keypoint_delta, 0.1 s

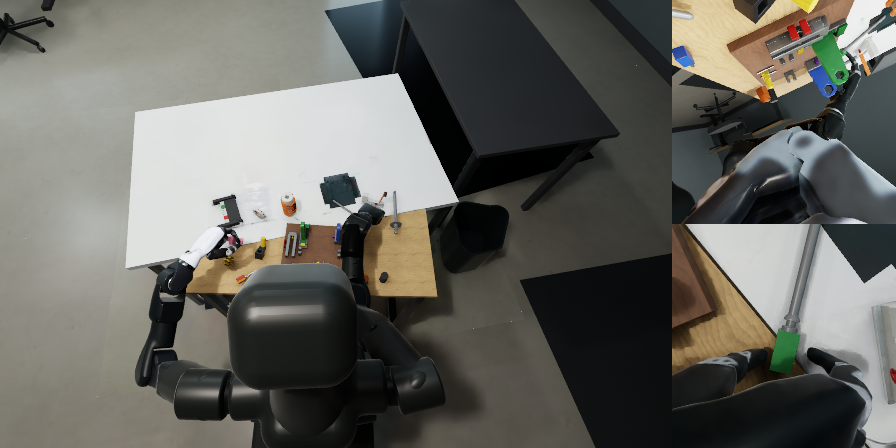R 120 1115 615, -20 97 10, 43 0 90, 32, tips -22 105 164, -24 157 181, -27 98 112, -46 102 113, -63 103 107. L -289 967 448, 93 37 0, 15 -40 90, 0, tips 47 118 156, 48 146 158, 42 111 102, 62 113 95, 77 117 89. Camera 1125, 1 88 47, 100 -2 0

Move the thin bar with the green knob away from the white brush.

R498500500502501503497501496t500501500i500500500 L500500500500500500500500500t500500500i500500500
